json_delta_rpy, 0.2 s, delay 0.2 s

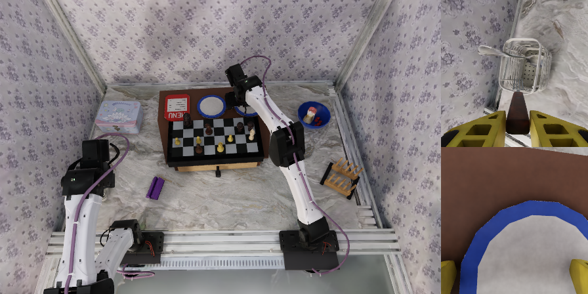R 550 -97 112, 49 -8 -87, 9 -99 14, 86. L 161 401 225, 37 52 -77, 24 -85 -46, 16. Camera -171 -6 974, 50 1 -86, -1 -100 -1

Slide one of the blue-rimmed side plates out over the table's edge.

{"right": {"position": {"x": 0.0, "y": -0.4, "z": 0.0}, "grip": 0.93}, "left": {"position": {"x": -1.4, "y": 2.4, "z": -12.2}, "rotation": {"roll": 0.0, "pitch": 0.3, "yaw": 0.1}, "grip": 0.00}}
